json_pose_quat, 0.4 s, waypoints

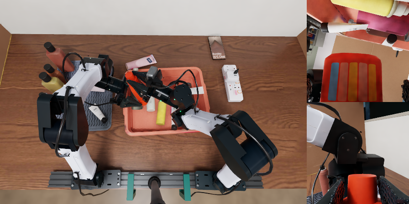R 347 97 277, 40 89 19, 91 -40 -4, 37. L 330 74 165, -16 -89 -42, 97 -7 -22, 93. Camera 53 30 802, 36 -1 -93, 1 -100 2
{"right": {"position": [0.347, 0.097, 0.277], "rotation": [0.431, -0.542, -0.334, -0.639], "gripper": 0.037}, "left": {"position": [0.330, 0.074, 0.165], "rotation": [0.294, 0.575, 0.615, -0.451], "gripper": 0.093}}

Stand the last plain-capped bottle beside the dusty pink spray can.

{"right": {"rotation": [0.431, -0.540, -0.338, -0.638], "gripper": 0.000}, "left": {"position": [0.325, 0.073, 0.171], "rotation": [0.299, 0.570, 0.618, -0.452]}}
